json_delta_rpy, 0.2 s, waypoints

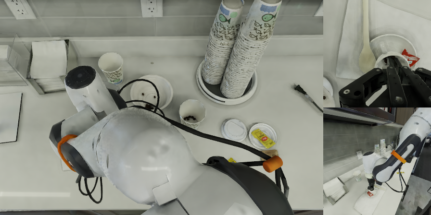R 496 388 58, -1 0 -100, -53 85 0, 7. Camera 204 157 893, 44 7 -89, 14 -99 -1

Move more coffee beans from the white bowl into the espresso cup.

{"arm": {"position": {"x": 8.2, "y": 4.5, "z": 2.8}, "rotation": {"roll": 0.0, "pitch": -0.7, "yaw": -0.5}, "grip": 0.00}}
